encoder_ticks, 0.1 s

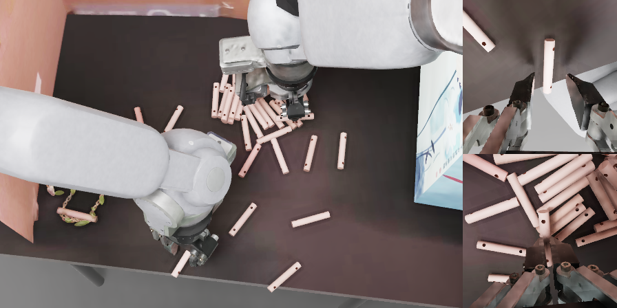R joints 45 87 -125 76 78 -29 -32, 512 -112 40, 0 -12 -99, 100 -2 0, 8. L joints -41 -78 110 -106 -150 29 -36, 307 79 30, -10 8 -99, -59 -80 0, 31. Camera 105 27 1014, 34 -3 -94, -10 -100 0
2558,3035,621,2910,2938,1713,1683,8,1579,1159,3305,844,341,2380,1639,31

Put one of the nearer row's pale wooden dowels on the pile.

2543,3041,621,2892,2936,1718,1679,0,1600,1166,3294,852,353,2384,1626,30
